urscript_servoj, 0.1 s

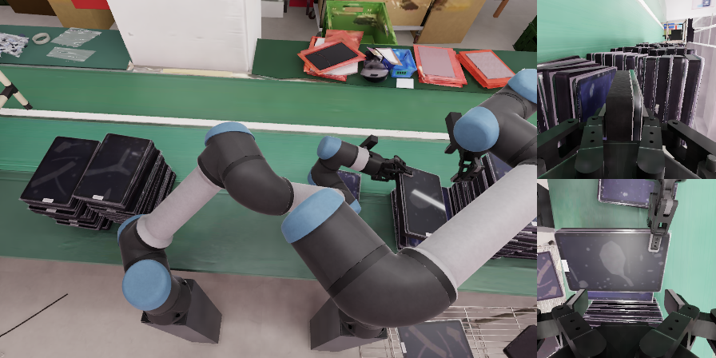R joints -232 -110 105 -87 -87 -139, 330 -497 359, 6 0 -100, 100 -5 6, 85. L joints -242 -40 81 -199 -123 -75, 401 -440 196, -11 -94 -31, -8 -30 95, 31. Camera -173 -18 1025, 54 3 -84, 6 -100 1
servoj([-4.0525, -1.9273, 1.8356, -1.5137, -1.5210, -2.4309]) # right
rq_move(0) # right
servoj([-4.2241, -0.6961, 1.4182, -3.4816, -2.1455, -1.3140]) # left
rq_move(163) # left

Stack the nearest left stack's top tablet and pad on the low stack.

servoj([-4.2352, -0.6754, 1.4040, -3.5095, -2.1356, -1.3335]) # left
rq_move(255) # left
